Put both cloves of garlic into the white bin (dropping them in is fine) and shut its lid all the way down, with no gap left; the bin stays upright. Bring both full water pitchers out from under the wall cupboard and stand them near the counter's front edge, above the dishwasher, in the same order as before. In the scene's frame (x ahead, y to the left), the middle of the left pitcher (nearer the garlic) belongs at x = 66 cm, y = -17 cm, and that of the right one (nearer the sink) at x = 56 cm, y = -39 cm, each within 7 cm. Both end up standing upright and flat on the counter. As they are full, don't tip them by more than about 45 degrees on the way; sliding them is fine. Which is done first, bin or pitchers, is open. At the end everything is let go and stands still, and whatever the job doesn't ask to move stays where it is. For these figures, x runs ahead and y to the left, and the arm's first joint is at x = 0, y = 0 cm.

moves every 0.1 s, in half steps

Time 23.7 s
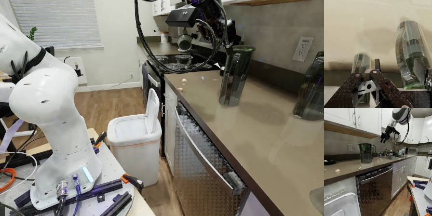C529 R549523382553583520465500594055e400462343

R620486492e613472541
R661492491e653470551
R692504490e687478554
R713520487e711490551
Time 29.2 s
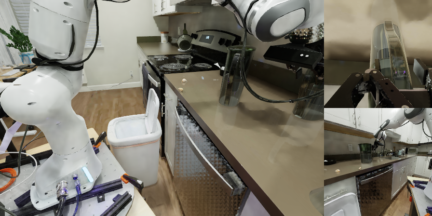C529 R625546380553582521463500593055e474477356

hold
hold
hold
R498500497
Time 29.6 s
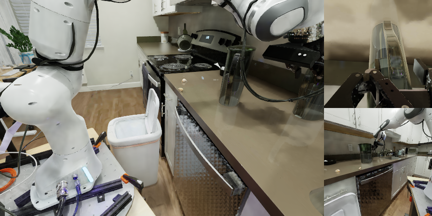C529 R625546381553583520465500594055e474477356

R497500495
R497500495
R498500497
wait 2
R497500499501500502460
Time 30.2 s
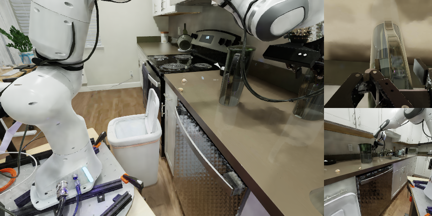C529 R625546380553583520465500594053e474477356

R496502498501500502460
R497502499501500502460
R497502499501500502460
R497500499501500502468
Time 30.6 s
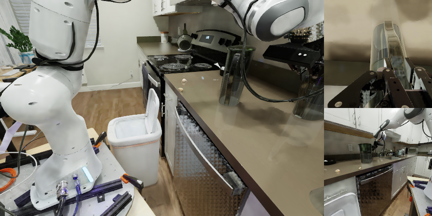C529 R625546380553583519465500594025e474477356

R497500499501500502475
R497500499501500502475
R497500499501500502475
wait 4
R479494491
R461486483501502502490
R431486472501504502490
R404486460501506502490
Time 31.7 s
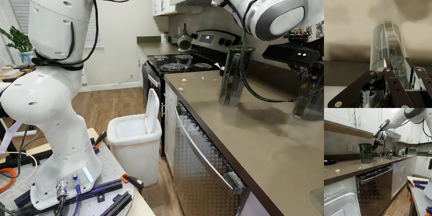C529 R624546379552583519466500594025e473476356

R404484460500506500490
R392484456500508500490
R385484455501508497490
R400484462501506495490
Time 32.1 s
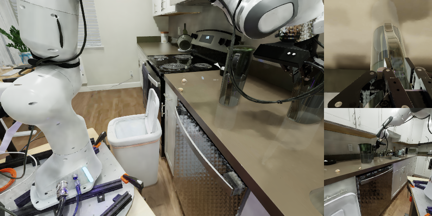C529 R613546374551585517468499595025e465470355

R393484462501506495490
R389484459501506493490
R404484465501506493490
R398484462501506493490
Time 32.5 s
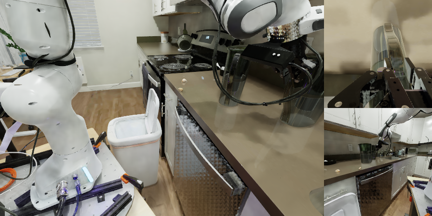C529 R602546370551585516471499596025e455465353

R391484458501506493490
R403484463501506493490
R397484460501506493490
R391484458500508491490
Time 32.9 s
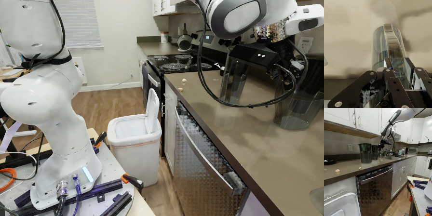C529 R592546365551585515474499597025e446462352

R406482464500506491490
R405484462500506491490
R409486465498506492490
R416486465500506491490
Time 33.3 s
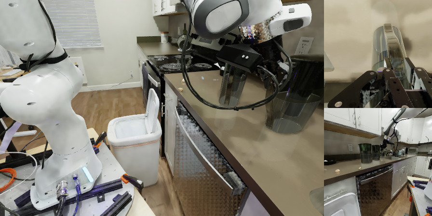C529 R582546361551585514476499597025e437460351

R425486469498506492490
R434488473498506492490
R442490475498506492490
R450492478498504492490
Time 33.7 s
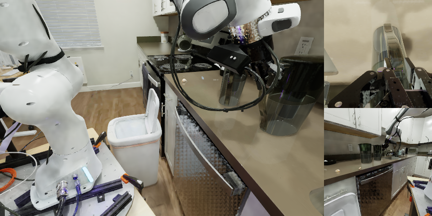C529 R575546359551585513478498598025e430459350

R453492478498504492490
R458494478498504492490
R458496478498504492490
R458498478498504492490
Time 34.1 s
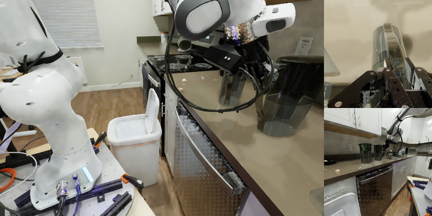C529 R573546358552585513479498598025e427459350

R460498479498504492490
R466498480496504493490
R470498483496502493490
R472498484496502493490
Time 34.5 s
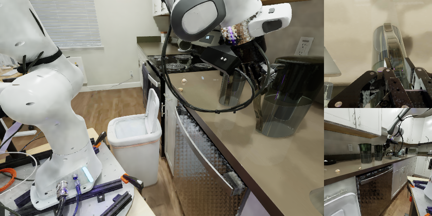C529 R571546357552584513480498598025e425459350

R475498484496502493490
R478498485496502493490
R478498485496502493490
R478498485496502493490
R478498485496502493490
R478498485496502493490
R478498485496502493490
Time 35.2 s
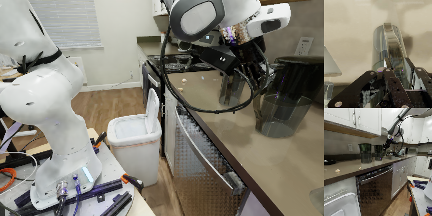C529 R570546357553584512480498598025e425459350

R479498487497502495490
R482498489
R489498493
R496498498
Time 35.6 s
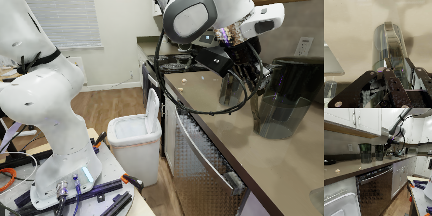C529 R568546356554583511481499598025e422459350

hold
hold
hold
hold
hold
